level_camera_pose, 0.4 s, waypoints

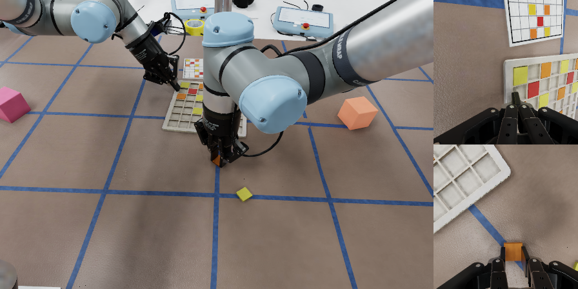R 22 486 389, 0 100 0, 75 0 -66, 24. L -105 479 659, 54 84 -5, 83 -55 -9, 0. Camera 500, 3 75 67, 100 -3 0
R506622347500600500575500434024 L474620415554584495583445491000

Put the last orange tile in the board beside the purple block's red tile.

R505617348500600500577500436000 L474620414554584494583446491000
